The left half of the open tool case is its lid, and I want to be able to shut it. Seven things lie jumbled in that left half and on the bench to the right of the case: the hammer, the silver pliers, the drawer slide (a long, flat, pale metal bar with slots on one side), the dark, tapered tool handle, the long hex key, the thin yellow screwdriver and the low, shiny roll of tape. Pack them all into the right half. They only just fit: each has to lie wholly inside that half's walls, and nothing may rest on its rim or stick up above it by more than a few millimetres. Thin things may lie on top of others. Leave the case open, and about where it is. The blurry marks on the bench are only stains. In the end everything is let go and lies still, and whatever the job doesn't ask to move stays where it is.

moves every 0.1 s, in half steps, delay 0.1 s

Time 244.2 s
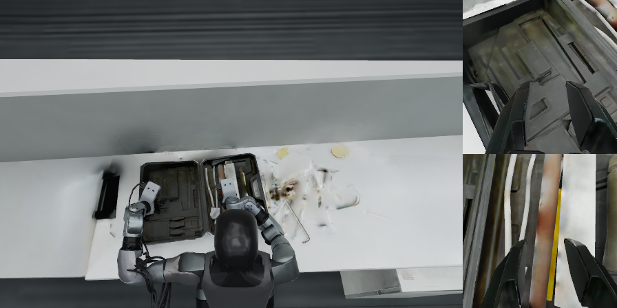C559 R499767361479577560597509523035e544746314 L436753351535569563589497454031e426724280

R571488485519486504500
R572490487519486504500e572514453
R575490488519488504500e572508447
R579492489516490502500
R582492485511492500500
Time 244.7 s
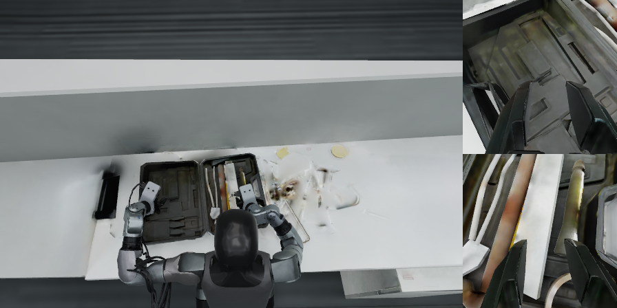C559 R516766358470568567594509533035e562748305 L436753351535569563589497454031e426724280

R580494484508492499500
R581494482501494497500
R582496479496498495500
R581498475493498492500
R579500472488498492500
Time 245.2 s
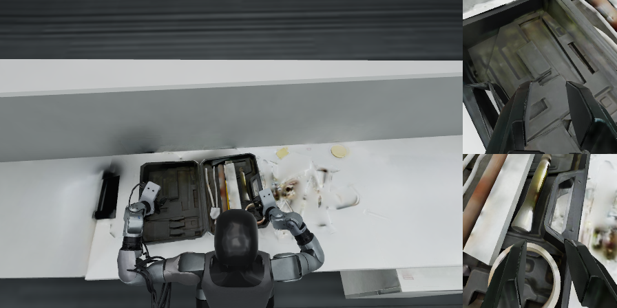C559 R534766354468568566592506538035e576743294 L436753351535569563589497454031e426724280

R582502473486500491500
R584502472484500491500
R585504471484502491500
R590504472483502489500
R591504474485504489500
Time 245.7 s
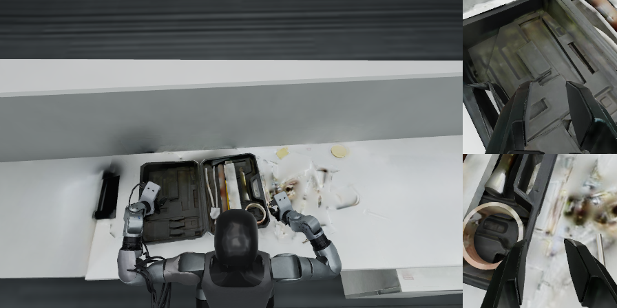C559 R550766347469576557591506541035e585734286 L436753351535569563589497454031e426724280

R592510477487504488500
R591516480491502488500
R586514484494502490500
R564508493498502490500
R553510499502502493500
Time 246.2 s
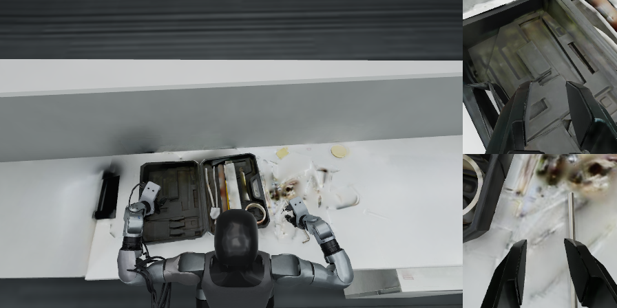C559 R566770340473583548591506542035e588725278 L436753351535569563589497454031e426724280

R548516497500502494500
R552520495499502492500
R545518493499502492500
R540516493500502494500
R536512493500502494500
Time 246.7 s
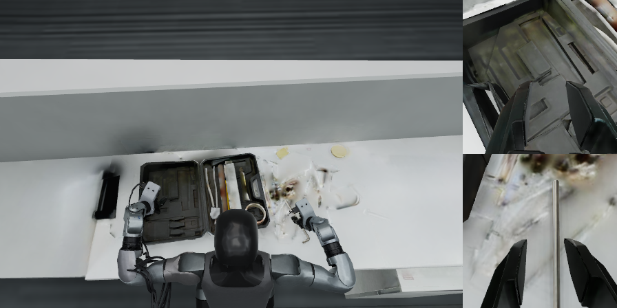C559 R572773340473583549590504543035e588724275 L436753351535569563589497454031e426724280

R532512494498504494500
R532512494498504494500
R531512492498504494500
R529512493498502494500
R525510493498504494500
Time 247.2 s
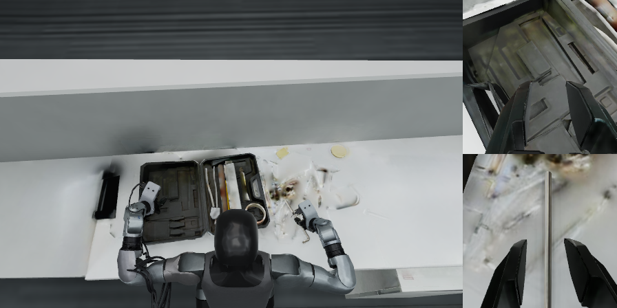C559 R575775339473583549590504543035e588724274 L436753351535569563589497454031e426724280

R521506494498504494500
R519502495498504494500
R519502495498504494500
R519502495498504494500
R520502497498504494500
R520502497498504494500
R519502495498504494500
